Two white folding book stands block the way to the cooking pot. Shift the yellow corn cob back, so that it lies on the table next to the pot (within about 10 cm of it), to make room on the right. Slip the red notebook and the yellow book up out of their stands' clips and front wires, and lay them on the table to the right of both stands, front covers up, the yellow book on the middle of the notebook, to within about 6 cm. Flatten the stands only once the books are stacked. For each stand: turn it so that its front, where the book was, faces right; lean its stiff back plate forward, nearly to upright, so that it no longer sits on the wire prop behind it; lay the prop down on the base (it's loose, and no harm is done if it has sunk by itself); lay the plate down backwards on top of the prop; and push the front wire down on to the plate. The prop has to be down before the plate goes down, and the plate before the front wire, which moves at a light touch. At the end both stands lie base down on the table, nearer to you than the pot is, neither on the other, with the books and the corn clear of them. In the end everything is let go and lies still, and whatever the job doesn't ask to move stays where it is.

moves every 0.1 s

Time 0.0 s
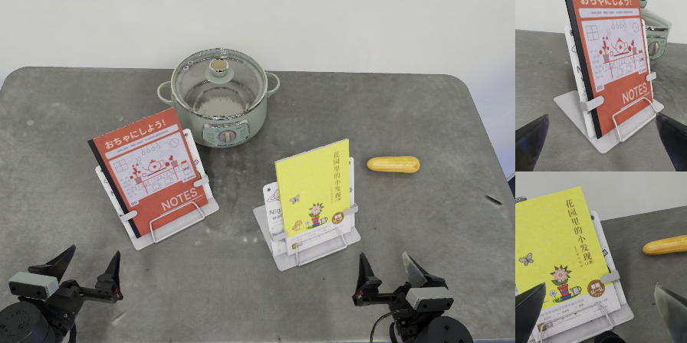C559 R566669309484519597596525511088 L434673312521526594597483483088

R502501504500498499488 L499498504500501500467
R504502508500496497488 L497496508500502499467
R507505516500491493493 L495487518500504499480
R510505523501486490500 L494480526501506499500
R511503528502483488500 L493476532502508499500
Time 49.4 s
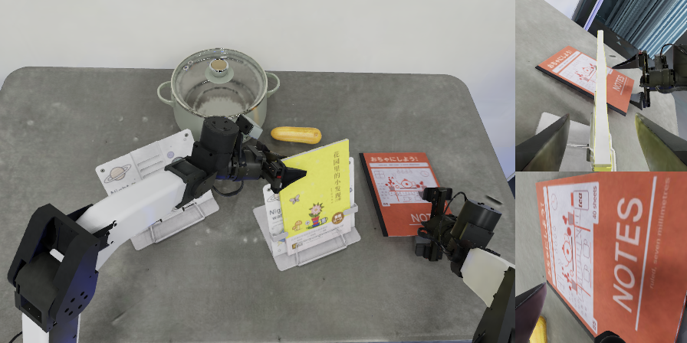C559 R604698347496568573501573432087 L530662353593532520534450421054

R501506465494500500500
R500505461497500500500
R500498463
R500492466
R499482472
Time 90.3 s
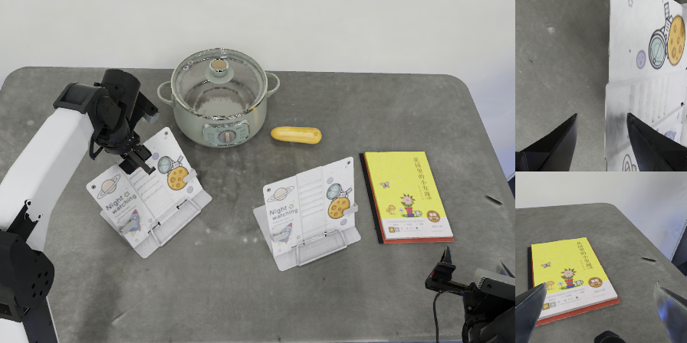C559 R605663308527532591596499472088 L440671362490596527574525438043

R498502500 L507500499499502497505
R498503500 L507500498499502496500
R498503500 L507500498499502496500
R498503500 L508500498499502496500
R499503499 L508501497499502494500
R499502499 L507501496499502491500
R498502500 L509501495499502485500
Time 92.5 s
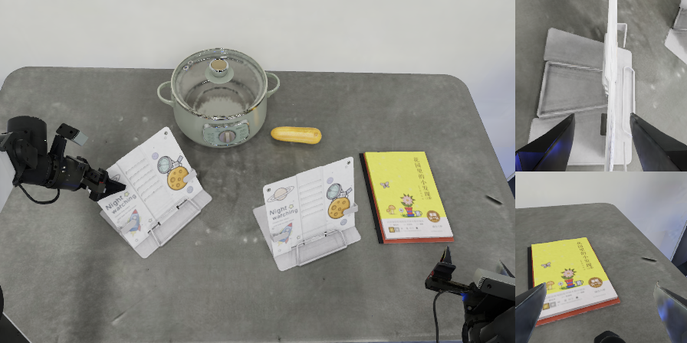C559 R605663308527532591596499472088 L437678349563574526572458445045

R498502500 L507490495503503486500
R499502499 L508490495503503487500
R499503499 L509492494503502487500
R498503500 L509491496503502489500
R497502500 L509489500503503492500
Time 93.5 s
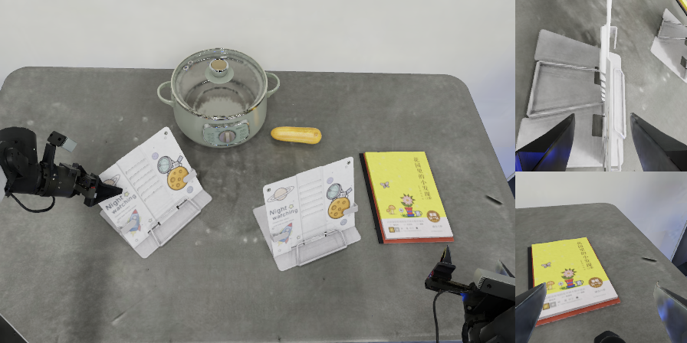C559 R605663308527532591596499472088 L436678347570567527568451445045

R499502499 L508490500502502494500
R499503499 L508490500502502494500
R498503500 L508490500503502494500
R497502500 L508490500503502494500
R498502500 L508489500502502494500
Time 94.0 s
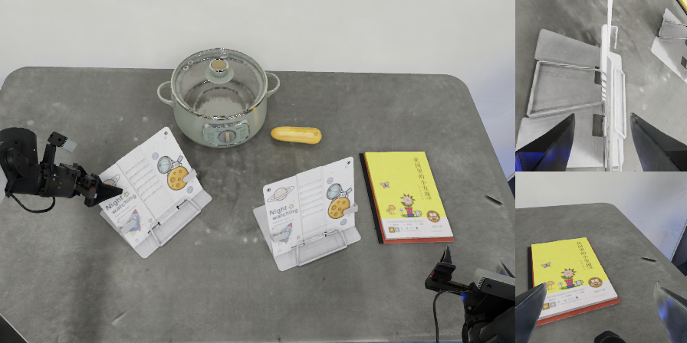C559 R605663308527532591596499472088 L436679347570567527568451445045

R498503500 L508489500502502494500
R498503500 L508489500502502494500
R499502500 L508489500502502494500
R499502499 L509489500502502494500
R498502500 L508489500502502494500
R497502500 L508489500502502494500
R498502500 L508489500503502494500
R498502500 L508489500503502494500
R498502500 L508489500502502494500
R499503499 L509489500502503494500
R499502499 L509489500502503494500
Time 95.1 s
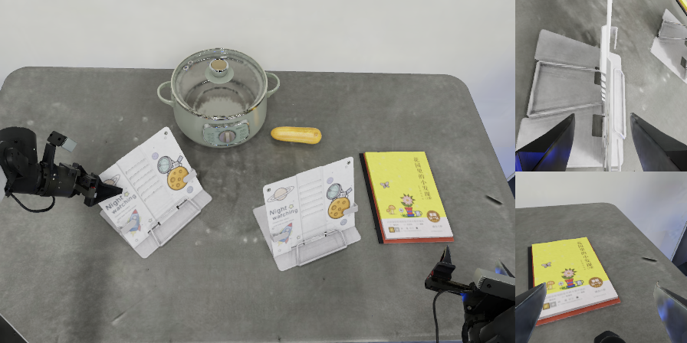C559 R605663308527532591596499472088 L436678347570567527568451445045

R498502500 L508490500503502494500
R497503500 L508490500502502494500
R498502500 L508490500502502494500
R498502500 L508489500502502494500
R498502500 L508490500502502494460
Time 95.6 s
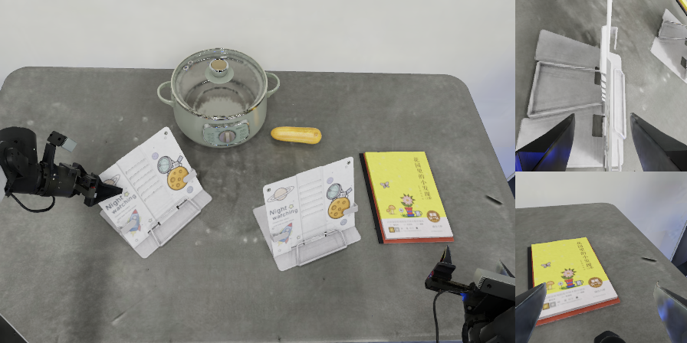C559 R605663308527532591596499472088 L436678347570567527568451445038

R498503500 L508490500502502494460
R499503499 L508490500502502494469
R499502499 L508490500502502494489
R498502500 L506492500502502496500
R497503500 L506492500502502496500
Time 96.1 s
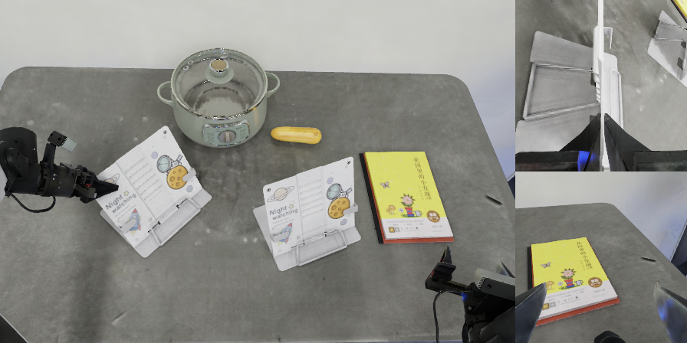C559 R605663308527532591596499472088 L437678347571565527567451444002

R497503500 L506492500502501496500
R498502500 L506492500502501496498
R498503500 L505492501502501496498
R498503500 L505492501502502496498
R498503500 L505492501502502496498
R499503500 L505492500502501496498
R499503499 L505492500502501496498
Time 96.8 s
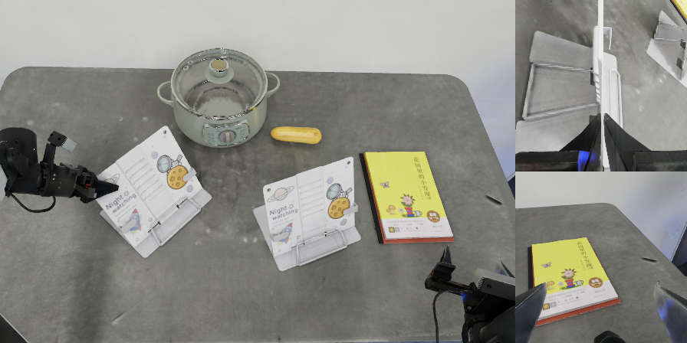C559 R605663308527532591596499472088 L437678347571565527566450444002

R499502499 L503492499502499496498
R498502500 L501491497502496497498
R497503500 L497491493502490497498
R497503500 L492491492503484497498
R498503500 L487491492503480498498
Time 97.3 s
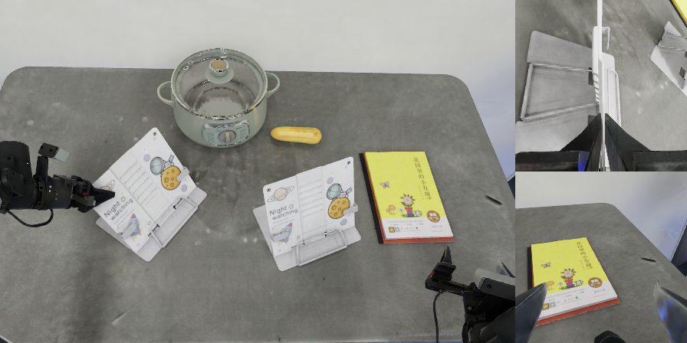C559 R605663308527532591596499472088 L435678343567564537573449455002

R498503500 L486491494503479499498
R498503500 L487491494503479499498
R498503500 L488491495504479499498
R499503499 L488491495504479499498
R499503499 L488490496504479499498
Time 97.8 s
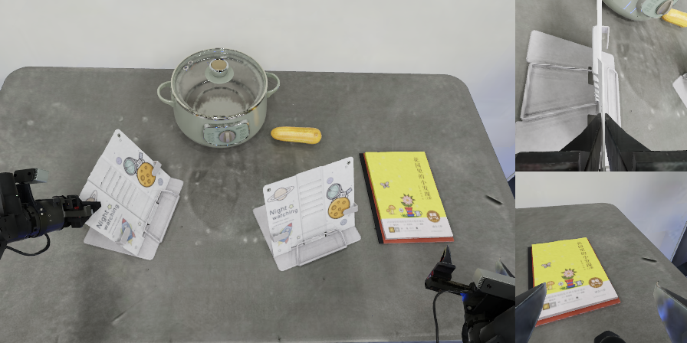C559 R605663308527532591596499472088 L429678337550565557585449483002

R498502500 L489491496504480500498
R497503500 L489492497504481502498
R498503500 L491494499504485507499
R498503500 L492497502504489512498
R498503500 L493498504503494519498
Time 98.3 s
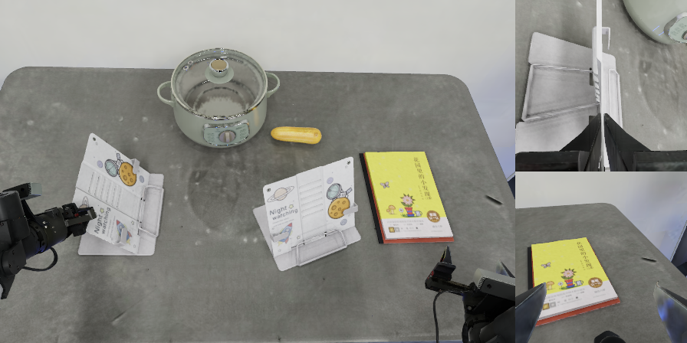C559 R605663308527532591596499472088 L427677334532566568589454502002

R498503500 L493499504502496524498
R499503499 L496498503501497527498
R499503499 L499497502500497529497
R498503500 L504497500499497530497
R497503500 L506498499499497529496
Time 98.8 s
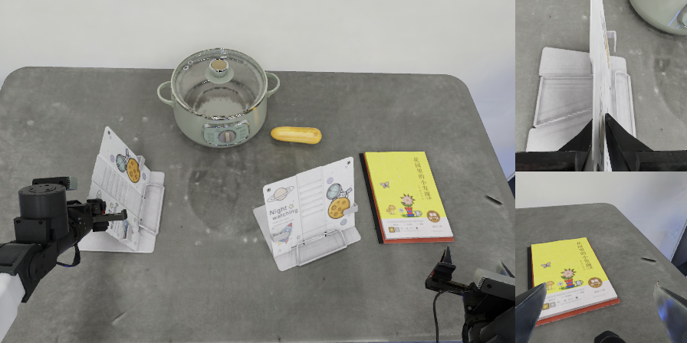C559 R605663308527532591596499472088 L434674336510570570599485501004

R498503500 L506500498498497527496
R498503500 L504502498498496524496
R498502500 L499504497498496519496
R498503500 L495504497498496516496
R498503500 L494503497498496515496
